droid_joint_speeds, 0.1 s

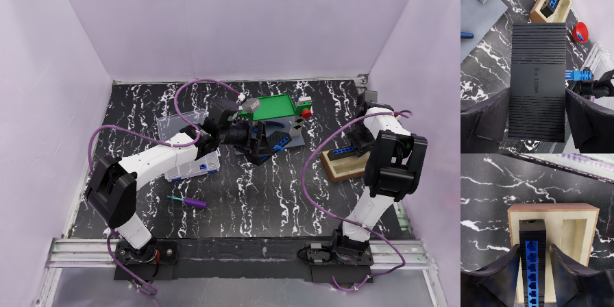R joints -13 106 75 -47 24 60, 351 -427 62, 10 -44 -89, -97 -25 2, 38. L joints -43 93 71 -10 24 -26, 276 -67 197, 28 -82 -50, -61 -55 57, 67. Camera -186 13 939, 51 2 -86, 1 -100 -2

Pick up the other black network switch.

[0.00, -0.04, 0.05, -0.08, 0.00, 0.00, 0.56, 0.00, 0.00, 0.00, 0.00, 0.00, 0.00, 0.42]
